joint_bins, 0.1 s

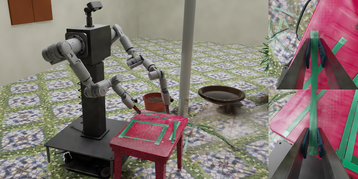R joints -69 110 15 -66 -18 67 58, 343 79 38, 60 26 -76, 41 -91 1, 14. L joints -131 -110 144 -35 -13 73 -74, 546 167 35, 17 7 -98, 40 -92 0, 14. Camera 937 -1679 898, -32 88 -34, 94 34 0

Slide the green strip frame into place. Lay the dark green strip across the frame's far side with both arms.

130 122 127 121 134 128 123 17 129 128 127 126 129 129 123 25
